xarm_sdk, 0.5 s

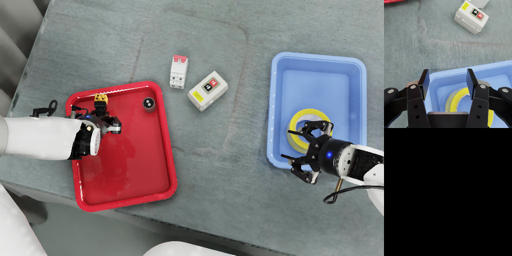R 413 -150 167, 23 64 -73, 97 -6 25, 54. L 397 317 79, 52 11 -84, -14 99 4, 35. Camera 118 9 1237, 25 6 -97, 24 -97 0
right.set_servo_cartesian([413.4, -149.9, 166.8, 161.2, -39.1, 98.4])
right.set_gripper_position(520)
left.set_servo_cartesian([396.8, 317.5, 78.6, 177.4, 32.3, -173.5])
left.set_gripper_position(333)

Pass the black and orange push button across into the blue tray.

right.set_servo_cartesian([414.5, -130.7, 168.5, 161.2, -39.0, 98.9])
right.set_gripper_position(522)
left.set_servo_cartesian([404.9, 248.3, 95.0, 174.3, 32.7, -196.5])
left.set_gripper_position(0)
